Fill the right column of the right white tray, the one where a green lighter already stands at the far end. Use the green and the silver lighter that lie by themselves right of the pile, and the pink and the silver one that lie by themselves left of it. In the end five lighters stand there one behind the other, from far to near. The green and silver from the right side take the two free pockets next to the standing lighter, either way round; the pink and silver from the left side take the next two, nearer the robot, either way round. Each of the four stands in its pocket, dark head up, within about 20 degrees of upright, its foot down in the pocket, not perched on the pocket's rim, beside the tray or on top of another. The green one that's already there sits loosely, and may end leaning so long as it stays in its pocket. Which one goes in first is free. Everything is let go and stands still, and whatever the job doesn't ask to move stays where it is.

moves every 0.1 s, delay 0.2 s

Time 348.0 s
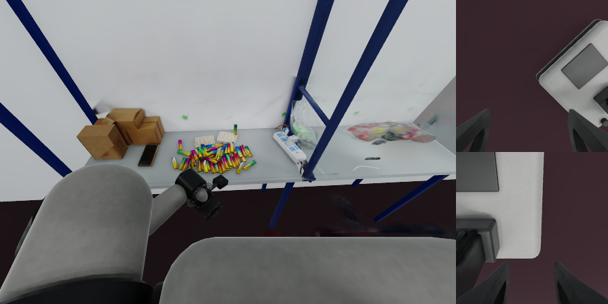C545 R565721254500600499600500499038e562601212 L482657333515598515570500429064e431587266

B516490499
B517490499
B517489499
B517489498
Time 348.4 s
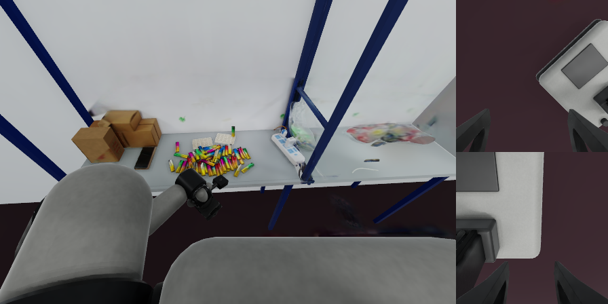C546 R565726251500600499600500501038e563606209 L481661328515598515572500430064e431591260

B517489498
B516490498
B516490499
B516490499
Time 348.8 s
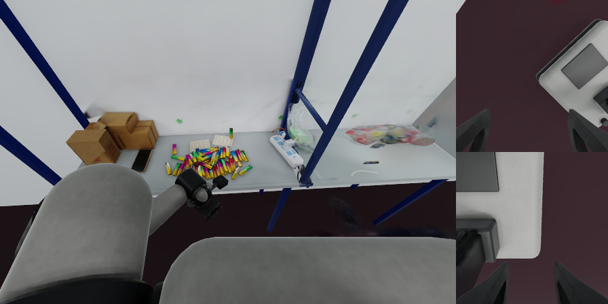C546 R568727251500600499600500501038e566607209 L484662328515598515572500430064e434593260

B517489498
B517489498
B517489498
B517490499
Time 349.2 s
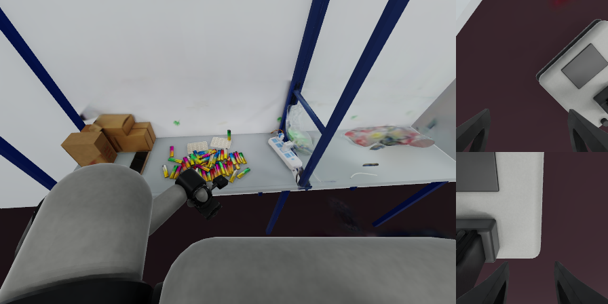C546 R566725252500600499600500500038e564605209 L482660329515598515571500430064e432591261

B516490499
B516490499
B516490498
B517489498
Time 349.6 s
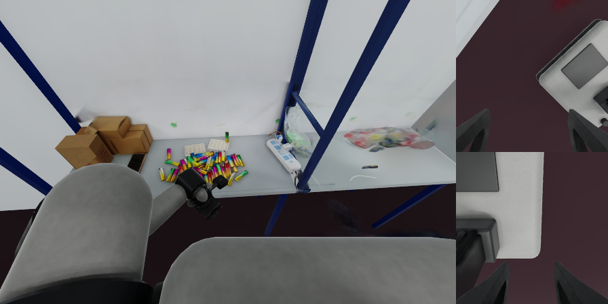C546 R563724251500600499600500500038e561605208 L479660329515598515571500429064e429590261

B517489498
B517489498
B517490499
B516490499
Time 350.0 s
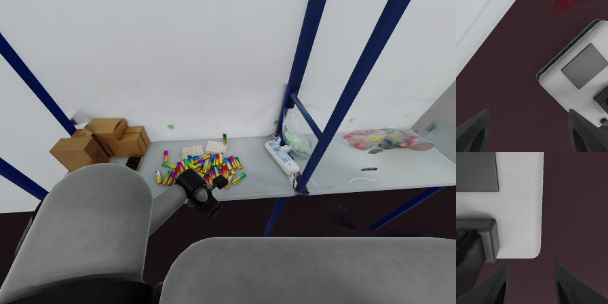C546 R564727254500600499600500501038e562607212 L480662332515598515571500430064e430593263

B516490499
B516490498
B517489498
B517489498
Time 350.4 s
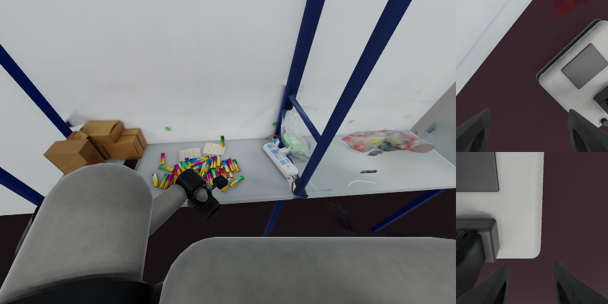C546 R563723251500600499600500501038e561604209 L479659328515598515571500430064e429589260

B517489498
B517489499
B517490499
B516490499
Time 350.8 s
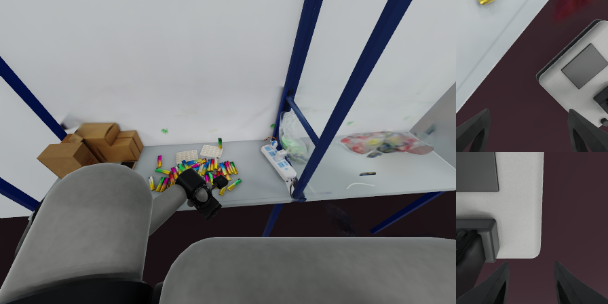C546 R565723251500600499600500501038e563603209 L481658329515598515571500430064e430589260

B516490498
B516490498
B517490498
B517489499
